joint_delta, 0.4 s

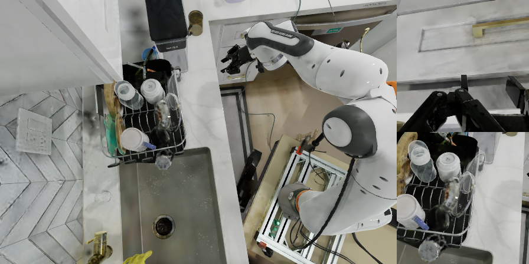R joints -55 34 13 -100 52 137 -108, 591 -414 223, 60 29 -74, -42 91 1, 52. Camera 459 101 1070, 10 -19 -98, -89 -47 0

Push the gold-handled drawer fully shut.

R505475484472480487511501
